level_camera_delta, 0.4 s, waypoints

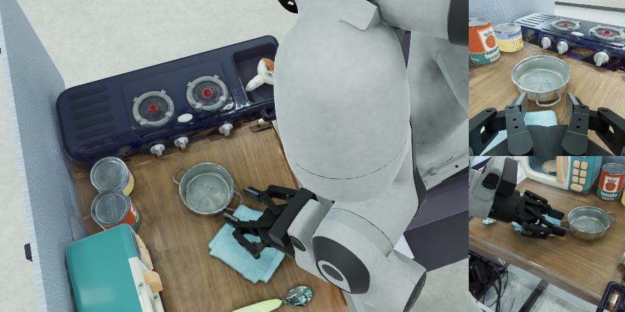R 13 812 263, -71 47 53, 60 1 80, 50. Camera 847, 0 91 41, 100 0 0

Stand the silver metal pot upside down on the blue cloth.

R500499501500500500460
